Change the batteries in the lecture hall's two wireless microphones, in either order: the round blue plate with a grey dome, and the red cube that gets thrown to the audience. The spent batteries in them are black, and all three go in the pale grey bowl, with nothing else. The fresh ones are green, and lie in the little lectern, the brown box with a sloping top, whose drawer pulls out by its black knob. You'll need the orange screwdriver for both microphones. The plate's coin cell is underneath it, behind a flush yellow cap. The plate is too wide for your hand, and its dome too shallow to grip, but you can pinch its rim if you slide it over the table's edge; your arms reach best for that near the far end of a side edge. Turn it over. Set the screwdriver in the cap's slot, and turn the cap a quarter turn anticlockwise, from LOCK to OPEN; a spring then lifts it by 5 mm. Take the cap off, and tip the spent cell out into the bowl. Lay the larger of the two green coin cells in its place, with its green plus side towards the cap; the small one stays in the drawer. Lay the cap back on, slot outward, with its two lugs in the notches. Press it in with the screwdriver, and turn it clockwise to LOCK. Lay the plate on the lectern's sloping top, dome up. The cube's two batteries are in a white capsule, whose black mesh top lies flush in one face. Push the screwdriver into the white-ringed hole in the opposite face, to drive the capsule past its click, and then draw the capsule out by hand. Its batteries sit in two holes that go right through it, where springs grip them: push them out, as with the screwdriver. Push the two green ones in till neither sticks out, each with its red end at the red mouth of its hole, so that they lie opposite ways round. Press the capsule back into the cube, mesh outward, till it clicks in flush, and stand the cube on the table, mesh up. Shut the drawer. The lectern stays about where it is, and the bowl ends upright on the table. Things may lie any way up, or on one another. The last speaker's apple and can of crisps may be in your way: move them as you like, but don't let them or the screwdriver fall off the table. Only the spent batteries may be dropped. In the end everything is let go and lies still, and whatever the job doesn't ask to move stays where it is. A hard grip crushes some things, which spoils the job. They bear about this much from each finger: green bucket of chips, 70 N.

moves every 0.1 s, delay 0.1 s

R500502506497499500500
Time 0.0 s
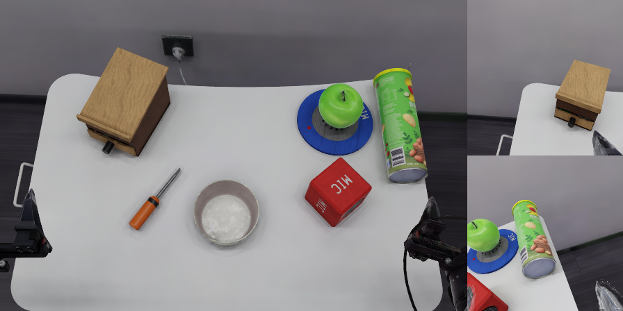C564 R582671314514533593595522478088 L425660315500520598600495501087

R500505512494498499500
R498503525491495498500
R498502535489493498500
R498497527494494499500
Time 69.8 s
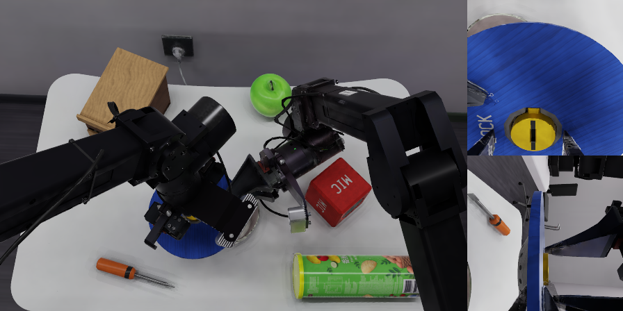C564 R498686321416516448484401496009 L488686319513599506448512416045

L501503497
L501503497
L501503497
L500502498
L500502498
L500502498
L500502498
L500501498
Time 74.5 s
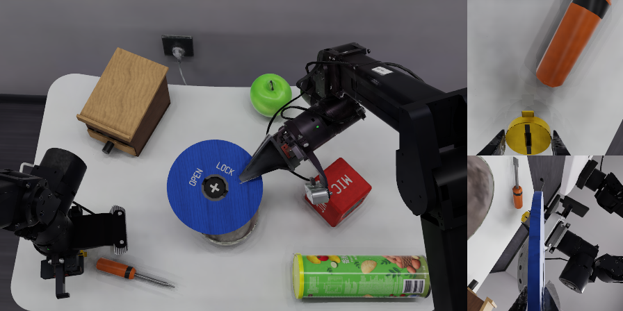C564 R506680330420533451498416446009 L439710306500600499516499401030

R506498506511497501492 L496512503
R505498505509497501492 L496509503502498501490
R505499505510497500492 L497506503
R506498505510497500492 L498503503
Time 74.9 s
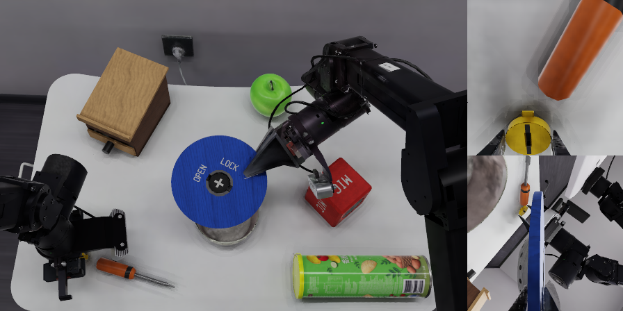C564 R507679332420537452501422437009 L438715306500600499517499402030

R506498506511497501492 L498502503
R505499505510497501492 L498502502
R505499505509498501492 L498501502
R504498505509498501492 L498500502
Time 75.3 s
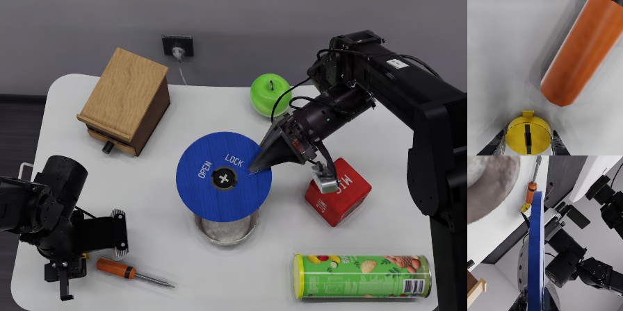C564 R509678333421541454505430429009 L438716306500600499518499402030

R503499503506498500492 L498500502
R502501501504499499492 L498500502
R501502500 L498500502
L498500502
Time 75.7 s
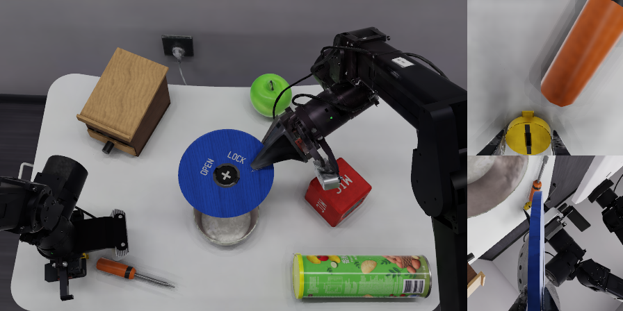C564 R510677334421542456506434425009 L438716306500600499518499402030

L498500502
L498500502
L498500502
L498500502
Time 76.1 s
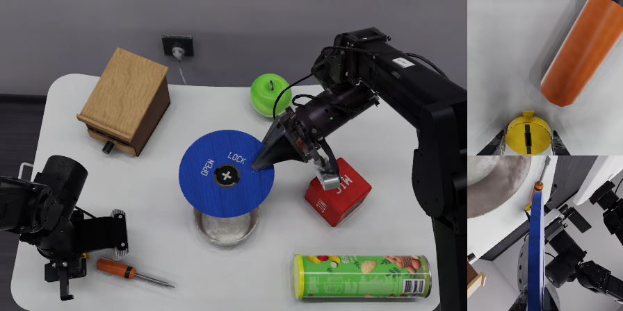C564 R510678334421543456506435425009 L438716306500600499518499402030

L498500502
L498500502
L498500502
R500500501502498502492 L498500502501500501516
R500501501505497503492 L498500502501500501516
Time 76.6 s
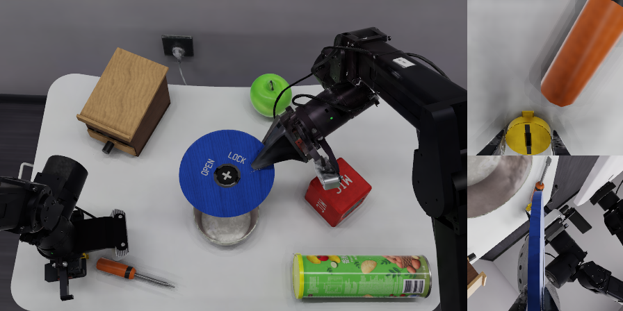C564 R510678334421544457506435424009 L438716306500600499518499402032

R500502501510494506492 L497500501501500501511
R500505501513492508492 L498499501
R499505502516491509492 L499490501
R499505502516491509492 L499481501
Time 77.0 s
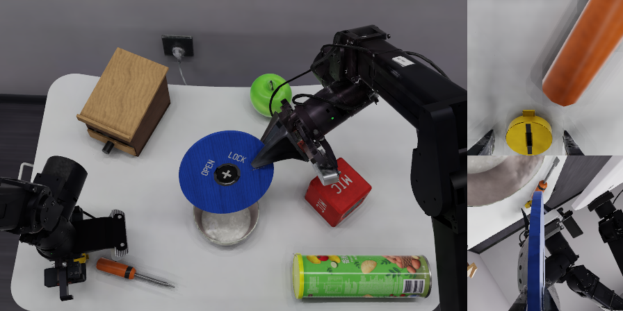C564 R510678335421544456517447417009 L437716307499600500518500402045

R499504502517491509492 L500474505502497498500
R499505502517490509492 L501472508503494497500
R499505502518490510492 L503481515505489493500
R499505501517490510492 L505491519506486490500
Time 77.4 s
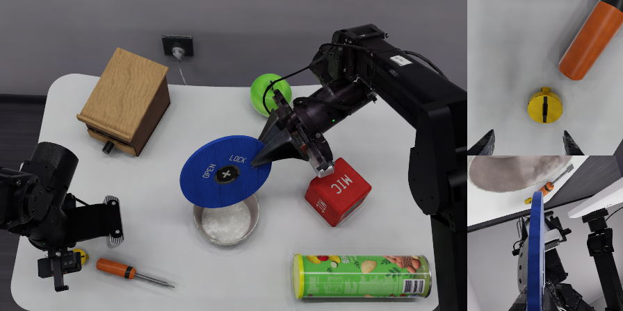C564 R509678336421544457532469410009 L437707310502600504523503403045

R499505502517490510492 L506495523507485488500
R498505502517490510492 L507495527509485487500
R498505501517490510492 L507495528510484487500
R498504501517491509492 L507496527510484488500
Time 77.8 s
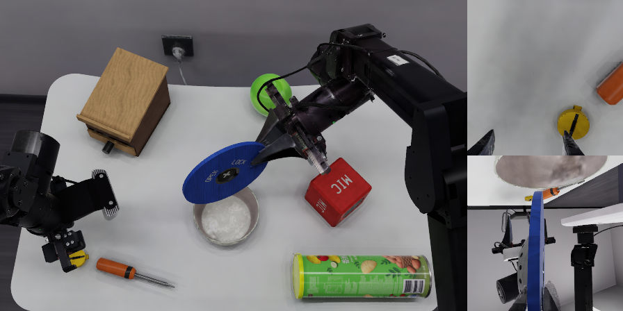C564 R509679337421543457547497412009 L439705319515598517545509411045

R498504501517491509492 L506496526509484488496
R498504502518490510492 L506496527509484487500
R498504502518490510492 L506495528509484487500
R499504501517490510492 L507495528509484487500
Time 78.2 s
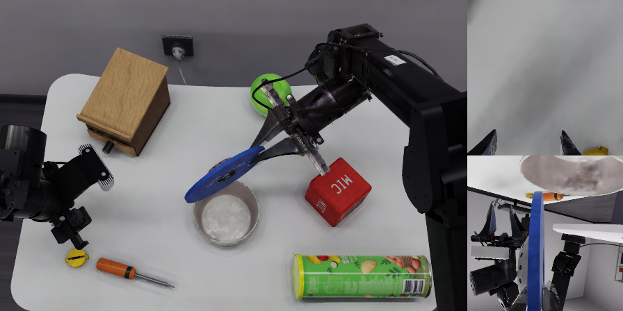C564 R508680337421543457554518418009 L440704327522593529561511422042

R499503501513492508492 L506494528510484487500
R499503500509495506492 L505494528510484488500
R499503500504497503492 L505493528510484488500
R499502500 L505493526509486488500
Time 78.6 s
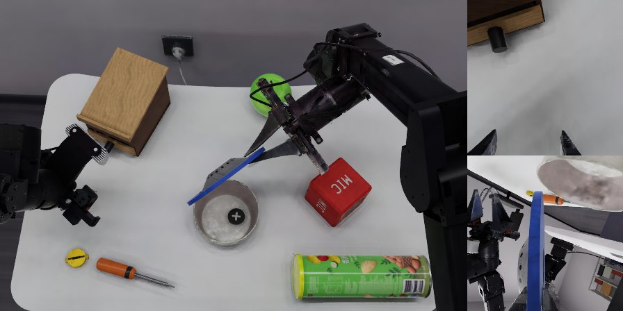C564 R508680338421543457559535427009 L441704337526586544577509437042

L504494520507490491500
R500502500 L504495517506492493500
R500503500 L503495515506492494500
R500502500 L502495514505493494500
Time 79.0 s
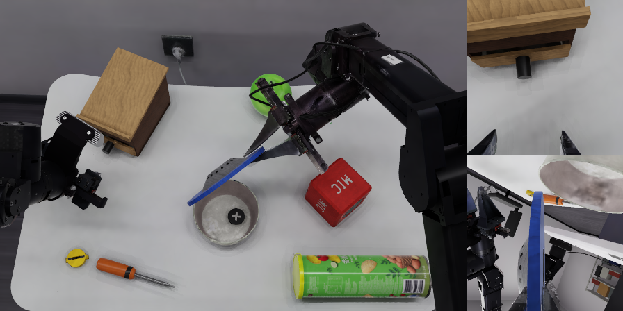C564 R508680338421543456559536428009 L442703343528579554586505449042

L502495513505494495500
L502496511505495496500
L502495511505495496500
L502496511504495496500
